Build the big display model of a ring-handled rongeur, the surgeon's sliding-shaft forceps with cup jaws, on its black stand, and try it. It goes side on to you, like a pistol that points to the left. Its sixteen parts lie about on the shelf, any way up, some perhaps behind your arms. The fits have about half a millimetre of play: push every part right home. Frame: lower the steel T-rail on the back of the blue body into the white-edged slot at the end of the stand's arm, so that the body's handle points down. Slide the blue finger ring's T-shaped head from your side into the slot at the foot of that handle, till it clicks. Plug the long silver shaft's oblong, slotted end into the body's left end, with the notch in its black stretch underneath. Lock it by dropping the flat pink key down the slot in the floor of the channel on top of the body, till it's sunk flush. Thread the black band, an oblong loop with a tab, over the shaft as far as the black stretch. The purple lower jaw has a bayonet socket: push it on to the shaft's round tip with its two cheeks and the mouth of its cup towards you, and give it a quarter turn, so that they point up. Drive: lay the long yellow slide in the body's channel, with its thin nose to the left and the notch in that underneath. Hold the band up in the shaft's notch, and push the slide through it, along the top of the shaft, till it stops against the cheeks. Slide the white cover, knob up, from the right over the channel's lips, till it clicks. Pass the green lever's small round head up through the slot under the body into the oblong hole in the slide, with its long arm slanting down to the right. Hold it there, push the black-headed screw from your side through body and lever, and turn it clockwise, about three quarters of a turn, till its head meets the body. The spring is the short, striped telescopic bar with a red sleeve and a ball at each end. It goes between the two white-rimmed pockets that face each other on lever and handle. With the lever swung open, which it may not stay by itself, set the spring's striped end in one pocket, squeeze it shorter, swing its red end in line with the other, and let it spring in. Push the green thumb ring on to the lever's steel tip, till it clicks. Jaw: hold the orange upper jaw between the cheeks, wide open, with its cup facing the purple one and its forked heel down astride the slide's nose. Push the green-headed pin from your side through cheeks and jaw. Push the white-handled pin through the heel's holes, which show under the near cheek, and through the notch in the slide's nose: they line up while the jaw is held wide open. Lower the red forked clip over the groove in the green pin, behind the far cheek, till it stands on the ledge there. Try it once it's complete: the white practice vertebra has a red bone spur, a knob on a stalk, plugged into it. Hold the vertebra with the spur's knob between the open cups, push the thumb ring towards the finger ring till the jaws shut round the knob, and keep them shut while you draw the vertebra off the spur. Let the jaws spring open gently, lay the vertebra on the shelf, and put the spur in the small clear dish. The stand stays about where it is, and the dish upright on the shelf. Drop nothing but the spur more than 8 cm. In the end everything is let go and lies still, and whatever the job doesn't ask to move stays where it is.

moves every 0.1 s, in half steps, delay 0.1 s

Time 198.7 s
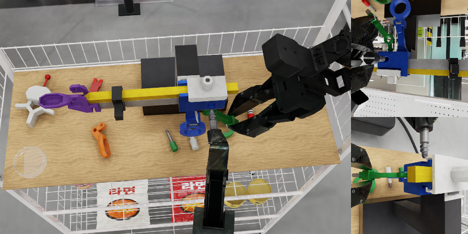C565 R525675328437578495493500600018e598581264 L515648312511500599498400501021e453647190

R500488500
R498486498
R500492500
hold
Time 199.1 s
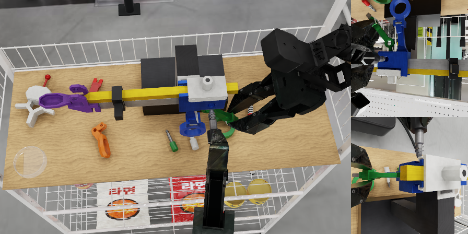C565 R524673328438578495492500600018e598580264 L515648312511500599498400501021e452647191

hold
hold
R500490498
R500480498
R498472500
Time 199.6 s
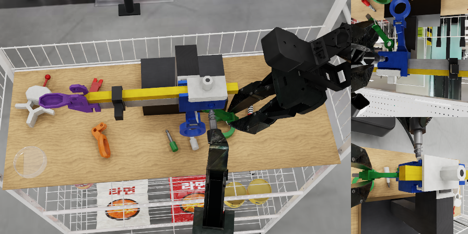C565 R524671328438578495493500600018e598579264 L515648312511500599498400501021e452647191

R498472500500502502490
R500474500
R498476500
R496476500
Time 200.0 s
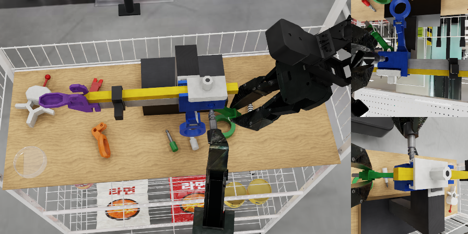C565 R525667328438578495494501600018e600576263 L515648312511500599498400501021e452647191

R494478501
R496486502
R496492502
R496494500
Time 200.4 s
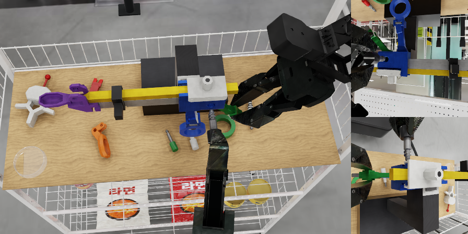C565 R525665328438578495494501600018e601574263 L515648312511500599498400501021e452647191

R496494500
R496496500
R496496502
R496496502
R496496500
R498496500
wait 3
R498502500500498502490
R498508502499496506490
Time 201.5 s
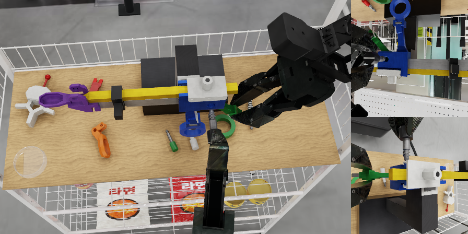C565 R524664328437578496494501600018e601575263 L515648312511500599498400501021e452647191

R498512500497496508490
R498516500497496506490
R500514500
R502510498
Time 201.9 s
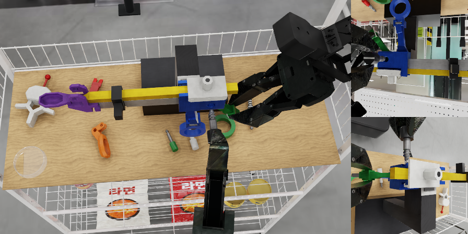C565 R523665328434574493490501600018e600578263 L515648312511500599498400501021e452647191

R504508498
R506508499
R506508499
R506508499
R504508498
R504508498
R504506498
R502504498
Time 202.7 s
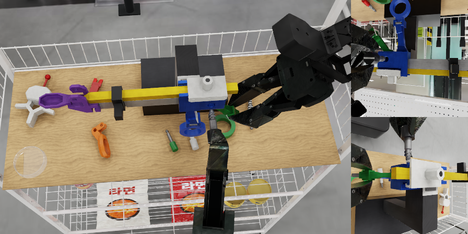C565 R524665328434574493491501600018e600578263 L515648312511500599498400501021e452647191

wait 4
R500496498
R500490498
R500486498
R498484498
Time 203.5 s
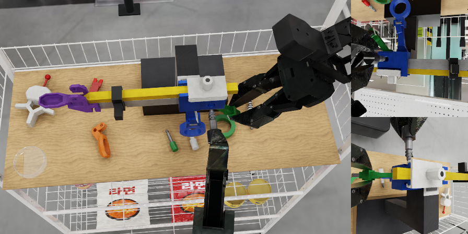C565 R524665328434575493491501600018e600578263 L515648312511500599498400501021e452647191

R498490498
R498494498
R498496498
R498496498
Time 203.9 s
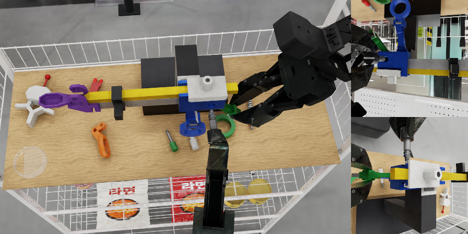C565 R524664328434575493491501600018e601577263 L515648312511500599498400501021e452647191

R498496498
R498496498
R498496498
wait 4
R498494500
R500490500
R500492500
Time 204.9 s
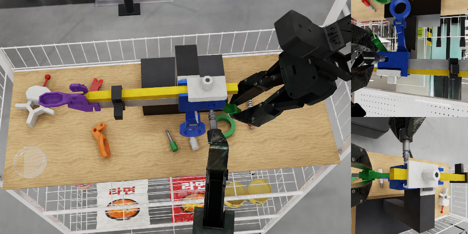C565 R524663328434575493491501600018e601577263 L515648312511500599498400501021e452647191

hold
hold
hold
L499500506
L501498512500502500490
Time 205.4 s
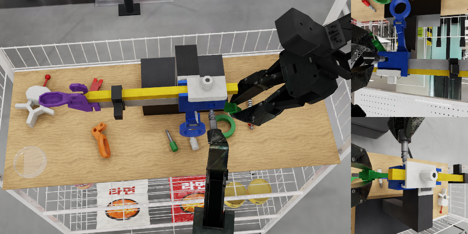C565 R524662328434575493490501600018e601576263 L515648312511500599498400501021e452647191

L501498516
L497498514500502500490e482496526
L497500508e482496522
L502494502
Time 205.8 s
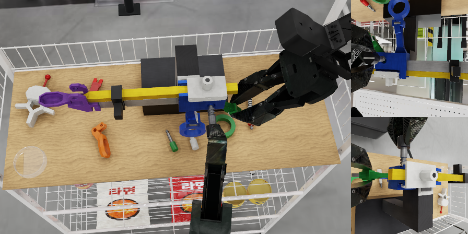C565 R524662328434575493491501600018e601576263 L515648314512501599498400501021e451647194

L504496498
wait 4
L500498502
L500498504
L500498504
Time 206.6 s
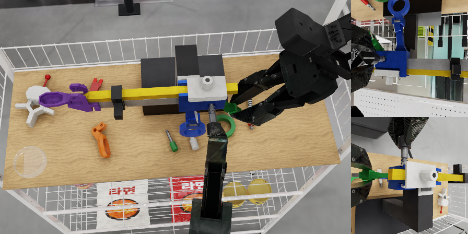C565 R524662328434575493491501600018e601576263 L515648315513501599498400501021e450646195

Le486496519
L500500504e486496521
L502498502
L502502502
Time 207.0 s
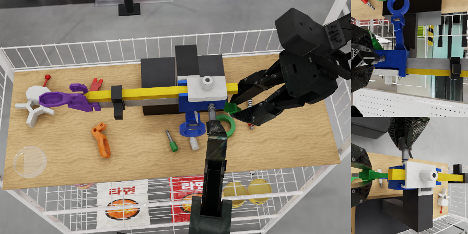C565 R524662328434575493491501600018e601576263 L515647315513501599498400501021e449646198

hold
hold
L500504502e489496515
L498504502e486496519
L498500502
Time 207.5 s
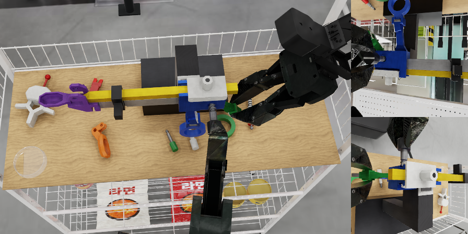C565 R524662328434575493491501600018e601576263 L516648315513501599497400501021e448646199

L496498502
L496498504
L498498504
L498498504
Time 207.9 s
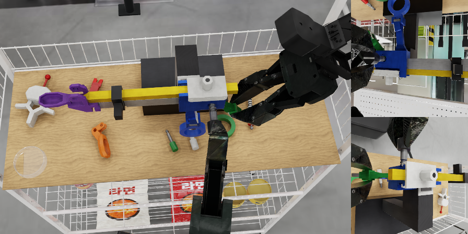C565 R524662328434575493491501600018e601576263 L516648315513501599498400501021e448645200

L498498504e488494521
L500498504e488494523
L499498506
L497500506
L495502506
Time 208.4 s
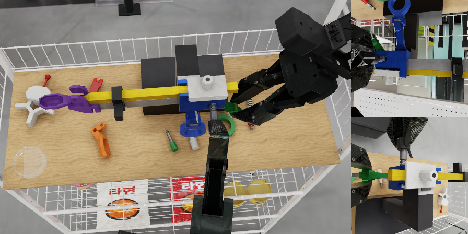C565 R524662328434575493491501600018e601576263 L516648316513501599498400501021e447645202

L495502506
L493500505
L493500507e486494519
L493498507e486492521
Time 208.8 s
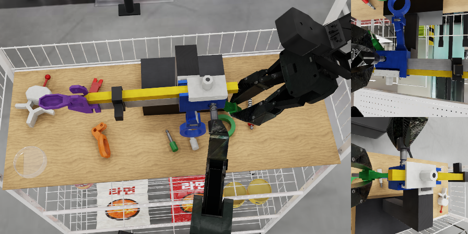C565 R524662328434575493491501600018e601576263 L516648316513500599498400501021e447645202

L493498507
L495498508
L495498508
L495498510
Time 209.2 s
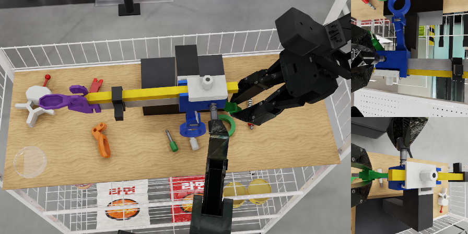C565 R524662328434575493491501600018e601576263 L516648316513501599498400501021e446644204

L495500510
L493500509
L493500509e490494517
L493498509e490494517
L491498509
L489498507
L489498507
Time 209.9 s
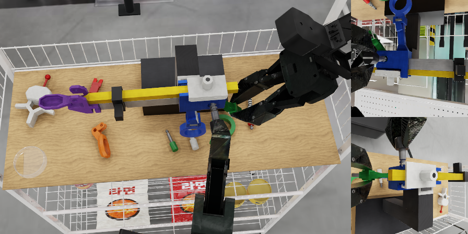C565 R524662328434575493491501600018e601576263 L517648316514501599497400501021e446644205

L489498507
L489498507
L489498509
L489498509
L489498507
L489498507
L489498507
L490498501
L490498495
L491498493
L494502495
L496500498
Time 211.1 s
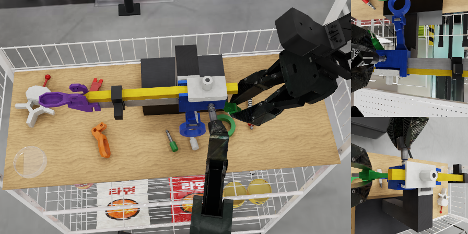C565 R524662328434575493491501600018e601576263 L516647315513501599498400501021e446644205

hold
hold
hold
hold
hold
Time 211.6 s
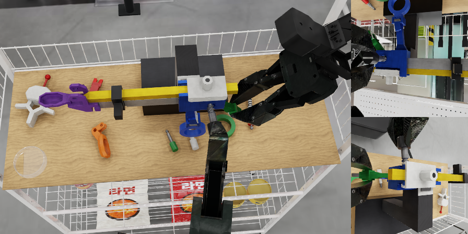C565 R524662328434575493490501600018e601576263 L516647315513501599498400501021e445644205

hold
hold
L498500502500510500490
L498500502498518500490
L498498502498512500490
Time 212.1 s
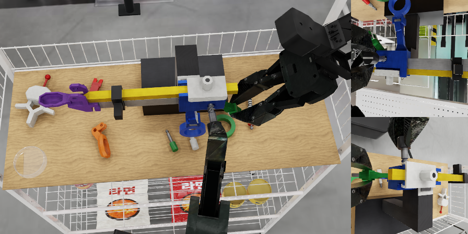C565 R524662328434575493490501600018e601576263 L516648315516501599498400501021e443644205

L502494500
hold
L504500500
L504500502
L504502502
hold
L500504502
hold
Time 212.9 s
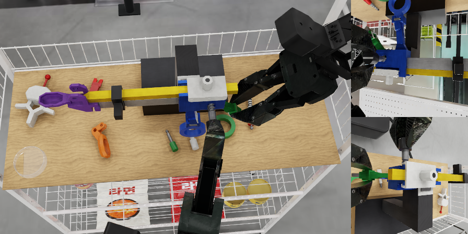C565 R524662328434575493490501600018e601576263 L515647316521501598498400502021e439643206

L498502502
hold
L498500502
L500500502
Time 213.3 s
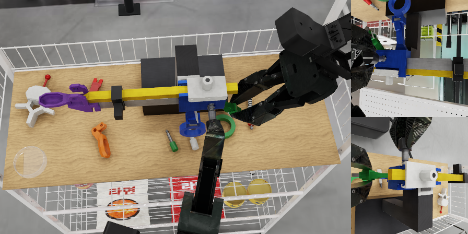C565 R524662328434575493491501600018e601576263 L515647316521501598498400502021e439642206

L500498504e495496512
L502500504e497496512
hold
hold
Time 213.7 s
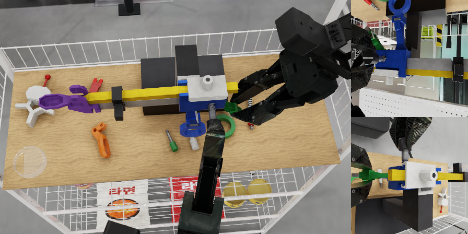C565 R524662328434575493491501600018e601576263 L515647316521502598497400502021e438642207

L500502504
L500502504
L499502506
L497502506
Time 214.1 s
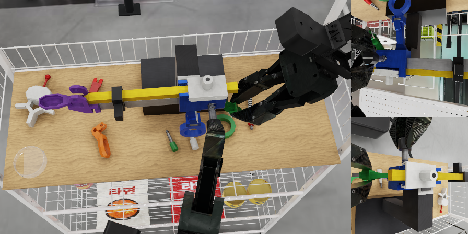C565 R524662328434575493491501600018e601576263 L515647316521501598497400502021e438642207

L497502506
L497500506
L495498506
L497498508
L497498508
L497500508
L497500508
L497500508
L495500508
L495500508
L495500508
L495500508
L495500508
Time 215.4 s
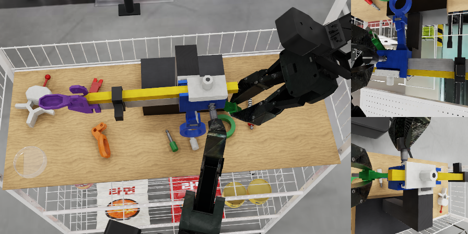C565 R524662328434575493491501600018e601576263 L516647316521502598497400502021e438642207

L495500508
L495500508
L493500507
L493500507
L493500507
L493500507
L493500507
L494500501
L494500495
L495500493
L496500496
hold
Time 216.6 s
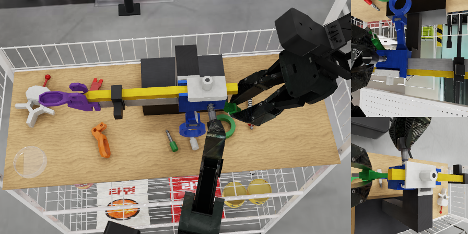C565 R524662328434575493490501600018e601576263 L515647316521502598498400502021e438642207

hold
hold
L498500498500510500490
L496500500500520500490
L496498502500514500490
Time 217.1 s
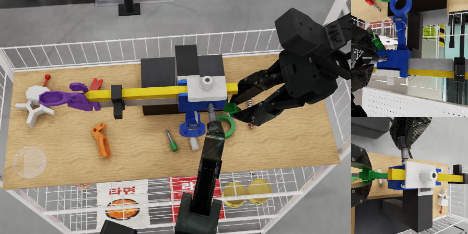C565 R524662328434575493490501600018e601576263 L515647315524502597498400502021e436642207

L502494502
L504498502
L504498502
L504500504
L504500504
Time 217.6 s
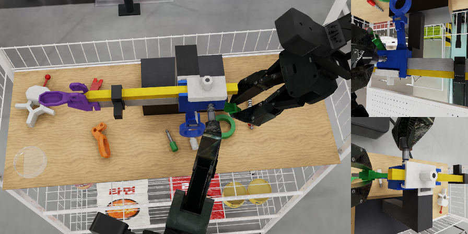C565 R524662327434575493490501600018e601576263 L515647315529502596498400503021e431640207

L502502502
L500502502
hold
L500502502
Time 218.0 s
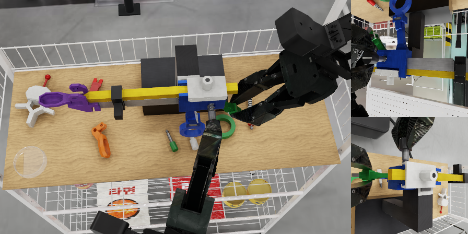C565 R524662328434575493490501600018e601576263 L515647316529502596498400502021e431640207

L498500504
hold
L498498504
L500498504
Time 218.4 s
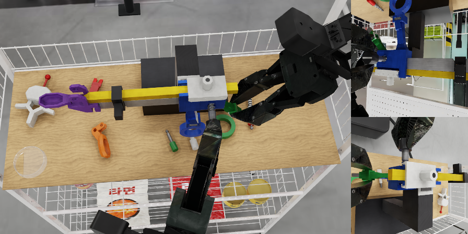C565 R524662328434575493491501600018e601576263 L515647316530502595498400502021e431640207

L500498504
L500498504
L499500506
L499500506
L499500506
L497502506
L495500506
L495500506
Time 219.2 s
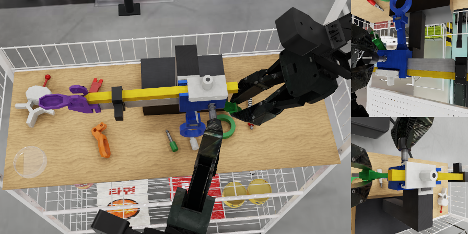C565 R524662328434575493491501600018e601576263 L515647316530501595498400502021e431640207

L495498508
L495498508
L495496508
L497496508
L495498510
L495498510
L495498510
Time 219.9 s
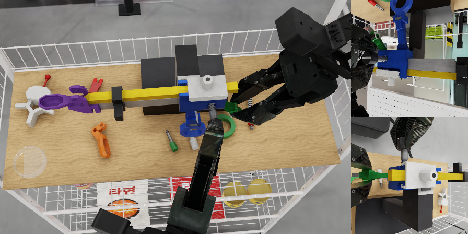C565 R524662328434575493491501600018e601576263 L516647316530502595498400503021e431640208

L493498509
L493496505
L496496504
L496496504
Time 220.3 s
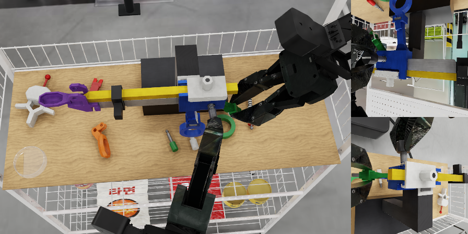C565 R524662328434575493490501600018e601576263 L515648317530502595498400503021e432640208

L496496504
L496498502
L498498502
L498498502
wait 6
L500498500
L500498502
hold
L500496502
L500496502
L502498504
L502498504
L502500502
L502500502
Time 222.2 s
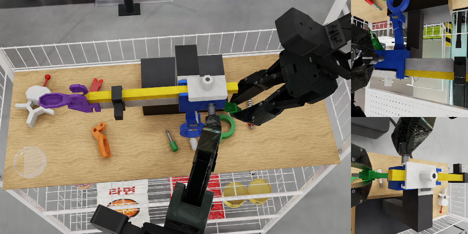C565 R524662328434575493491501600018e601576263 L515647318529502596498400503021e432640208

L502500502
L500500504
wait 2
L500498504
L500498504
L500498504
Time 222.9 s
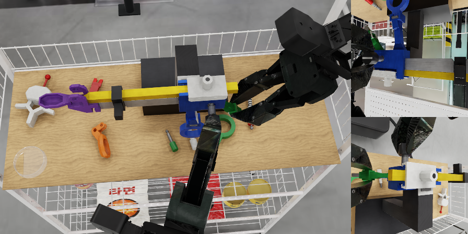C565 R524662328434575493491501600018e601576263 L515647318529502596498400503021e432640208

L502498504
L502498502
L502498502
L502500504
L502500504
L500500504
L500500504
L498500504
L497498506
L499498506
L499498506
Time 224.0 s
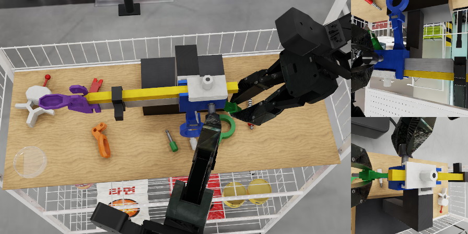C565 R524662328434575493491501600018e601576263 L515647318530502595498400503021e432640209

L499498506
L499498506
L499498506
L499498506
L499498506
L499498506
L499498506
L499498506
L499498506
L499498506
L499498506
L499498506
L499498506
L499498506
L502498502
L504498498
R500500500
R500502500
R502500500 L502498500
L502498500
L504498500
R500498500 L504500502
L502498502
R498498500
R498500500
hold
R500502500
L502498504
L502498504
R502500500 L502498504
L502498504
L502498504
R500498500 L502498504
L502498504
L502498504
R498498500 L502498504
R498500500 L501498506
R498502500 L501498506
R500500500 L501498508
L499498508
L499498508
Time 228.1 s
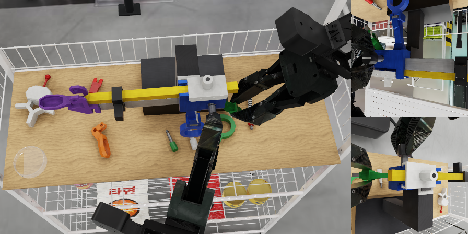C565 R524662328434575493491501600018e601576263 L515647319530502595498400503021e432640209

L499498506
L498498504
L498498504
L498498504
L498498504
L498498504
L498498504
L498498504
L498498504
L498498504
L498498504
L498498504
L498500504
L498500502
L498500502499500512490
L498498504498500524490
L500500504498500528490
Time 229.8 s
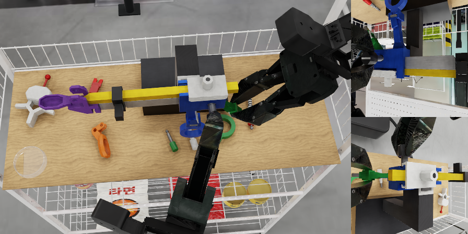C565 R524662328434575493491501600018e601576263 L515647319530504595504400503021e432639211

L500500504498500528490
L500500502499500530490
L502502504499500530490
L502504504500500528490
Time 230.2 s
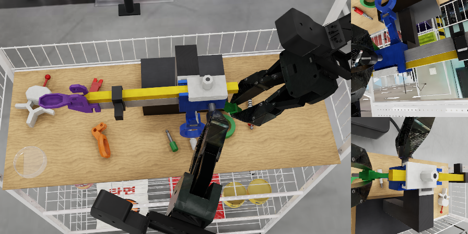C565 R524663328434575493491501600018e601576263 L515647320528512595524403505021e430636216

L500504504498502528490
L500504504497502530490
L498502504497500530490e497490514
L498502504497500530490e499492512
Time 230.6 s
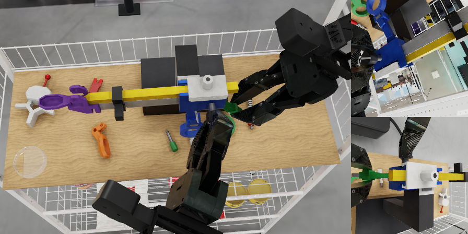C565 R524663328434575493491501600018e601576263 L515648320525519595544410506021e429633222

L498500502498500528490
L500500502498500528490
L500500502499500530490
L502500502499500530490
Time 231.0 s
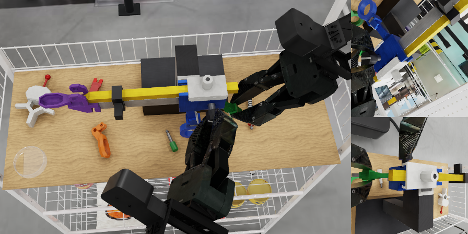C565 R524662328434575493490501600018e601576263 L515648321521525595561421508021e429630225

L502500502498500528490
L502502502498500528490
L502502502499502530490
L500502502499502530490
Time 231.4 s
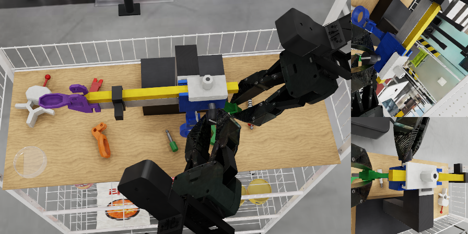C565 R524662328434575493491501600018e601576263 L515648321515530594576435509021e429627230

L500502502497502530490
L500500500498500518490
Le504504496
Le503508492
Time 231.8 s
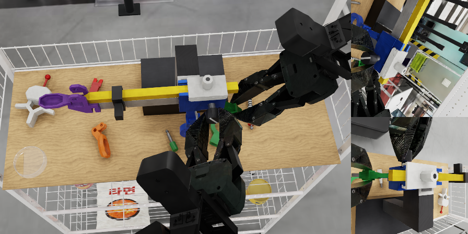C565 R524662328434575493491501600018e601576263 L515648321511533594585448509021e429624233

hold
hold
hold
L500500502500500504490
L500500504499500506490
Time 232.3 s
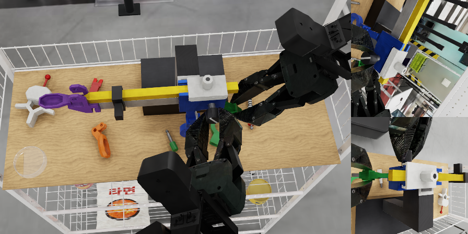C565 R524662328434575493491501600018e601576263 L514648321510533594585449509021e429625233

L500500504499500514490
L500500504498500522490
L500500504499500530490
L500500502499500536490
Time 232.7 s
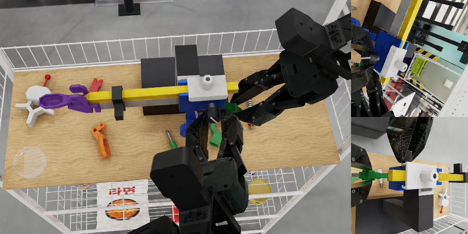C565 R524662328434575493491501600018e601576263 L514648321506535593591459510021e430623235

L498500502499502538490e515490517
L500500502497502538490e517494514
L500500502497500538490
L500500502497500538490
